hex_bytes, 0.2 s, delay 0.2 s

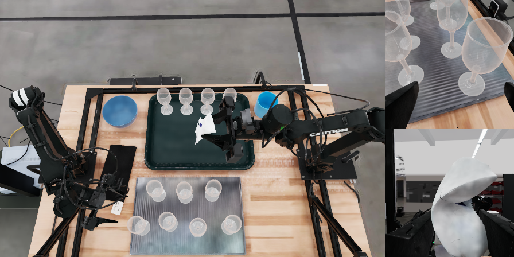R 21 634 294, -96 -26 -8, -8 0 100, 40. L -259 913 130, 78 58 -22, -28 1 -96, 80. Camera 1047, -1 91 42, 100 1 0

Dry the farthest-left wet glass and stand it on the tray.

8008008008008008008F67D284E7E17E681E816000
